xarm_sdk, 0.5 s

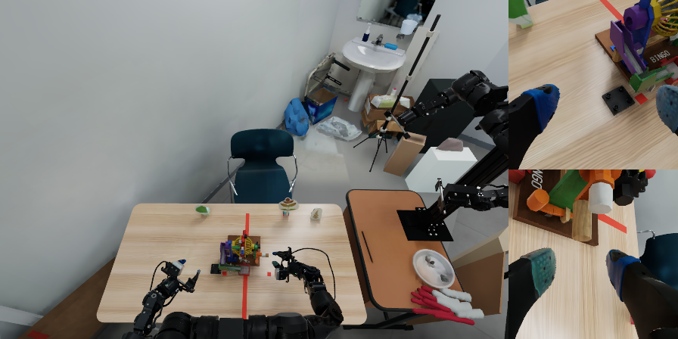R 331 -149 108, 53 74 -41, 64 -4 76, 36. L 270 206 193, 76 -48 -44, -53 -85 1, 75. Camera -68 -62 1273, 62 0 -78, -1 -100 -1
right.set_servo_cartesian([331.2, -149.2, 108.4, 118.2, -29.9, 129.2])
right.set_gripper_position(334)
left.set_servo_cartesian([270.4, 206.4, 193.2, 179.1, -63.7, -31.0])
left.set_gripper_position(686)

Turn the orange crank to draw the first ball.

right.set_servo_cartesian([337.5, -139.8, 105.2, 117.9, -29.8, 129.6])
right.set_gripper_position(329)
left.set_servo_cartesian([270.5, 206.5, 193.1, 179.1, -63.6, -31.0])
left.set_gripper_position(695)
